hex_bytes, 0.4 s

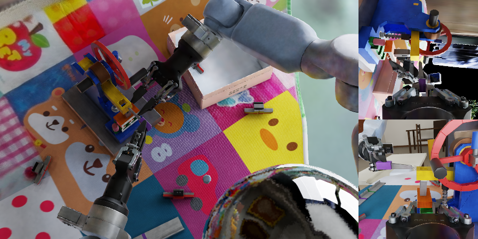R -100 1027 457, -69 35 -64, -65 8 75, 30. L -74 947 382, 32 4 95, -6 -100 6, 14. Camera 1113, 0 92 39, 100 0 0

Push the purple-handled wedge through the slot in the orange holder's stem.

8768007DA7FC80A803FFF800800800800800800FFF
